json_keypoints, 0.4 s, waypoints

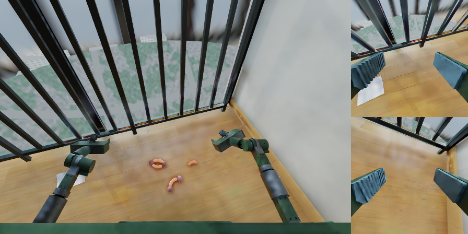R 679 -264 274, 63 14 -77, 47 -85 22, 86. L 627 415 318, 72 3 -69, 2 -100 -3, 86. Base. Camera 143 2 1121, 63 0 -77, 0 -100 0
{"right": {"points": [603.4, -281.0, 365.9, 653.9, -218.6, 262.2, 703.5, -308.9, 285.9]}, "left": {"points": [540.0, 411.7, 400.6, 627.7, 362.6, 316.4, 625.9, 468.3, 319.3]}, "base": [0.0, 0.0, 0.000]}

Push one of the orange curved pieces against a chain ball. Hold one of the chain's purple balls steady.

{"right": {"points": [593.9, -197.0, 295.3, 618.6, -147.3, 176.5, 700.3, -199.6, 218.8]}, "left": {"points": [540.0, 411.8, 400.7, 627.9, 362.7, 316.6, 626.1, 468.3, 319.5]}}
